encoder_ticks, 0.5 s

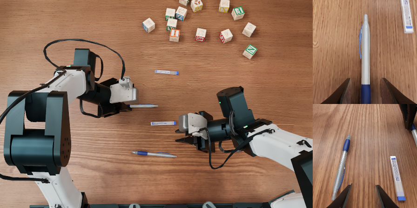R joints 24 91 29 5 -51 -50, 212 -17 66, 0 84 -55, 100 -1 -2, 25. L joints -3 113 61 -36 39 87, 321 133 22, -1 -64 -77, -100 -1 2, 32. Camera 30 54 898, 32 -1 -95, -1 -100 0
2322,3086,2374,2100,1468,1476,25,2013,3338,2740,1633,2497,3034,32

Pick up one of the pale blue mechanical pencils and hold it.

2322,3086,2374,2100,1468,1476,24,2013,3346,2736,1647,2494,3034,32
